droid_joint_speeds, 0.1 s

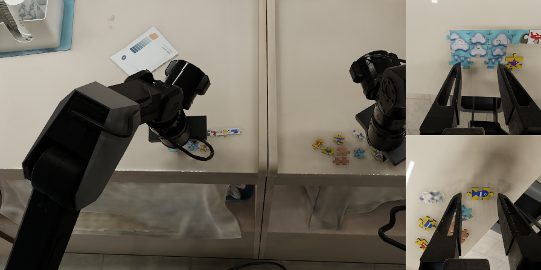R joints 16 143 -95 42 -8 72, 408 -241 23, 7 -12 -99, -84 -54 1, 32. L joints -28 146 -97 33 3 -32, 413 129 31, 19 1 -98, 7 -100 0, 33. Camera 18 -7 862, 44 11 -89, 7 -99 -8

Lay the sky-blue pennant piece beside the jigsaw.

[0.00, 0.00, 0.00, 0.00, 0.00, 0.00, 0.65, 0.00, 0.00, 0.00, 0.00, 0.00, 0.00, 0.62]
